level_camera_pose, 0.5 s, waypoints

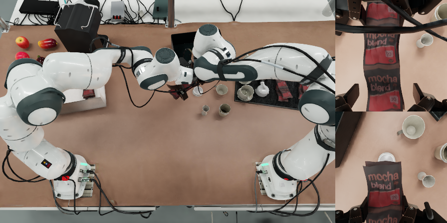R 133 986 608, -3 100 -1, 59 1 -81, 57. L 42 985 539, 17 98 12, 58 0 -82, 89. Camera 1187, -1 92 40, 100 1 0
R533746402497600499559501419057 L511746385517598512558500418089

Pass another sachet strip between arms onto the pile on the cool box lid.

R534746402500600500558500418017 L510747385517598512558500418089
